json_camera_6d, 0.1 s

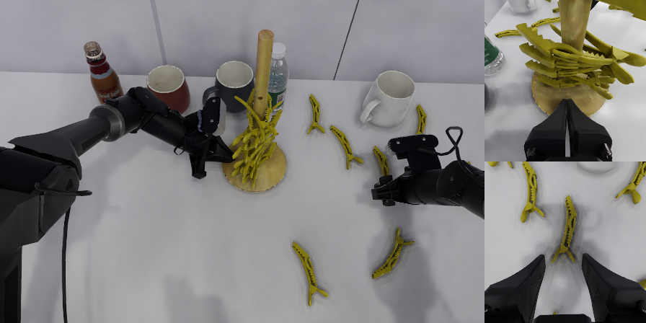R 296 50 762, -9 8 99, 99 -13 10, 53. L -28 -9 800, 70 37 61, -1 86 -51, 0. Camera 695, 2 -53 -85
{"right": {"position": [0.296, 0.050, 0.762], "rotation": [-0.138, -0.988, 0.065, 0.986, -0.131, 0.101], "gripper": 0.053}, "left": {"position": [-0.028, -0.009, 0.800], "rotation": [0.711, -0.350, -0.610, -0.013, 0.861, -0.509], "gripper": 0.000}}

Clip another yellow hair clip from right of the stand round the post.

{"right": {"position": [0.295, 0.054, 0.772], "rotation": [-0.142, -0.988, 0.062, 0.986, -0.135, 0.100], "gripper": 0.054}, "left": {"position": [-0.032, -0.002, 0.807], "rotation": [0.729, -0.346, -0.590, -0.014, 0.855, -0.518], "gripper": 0.000}}
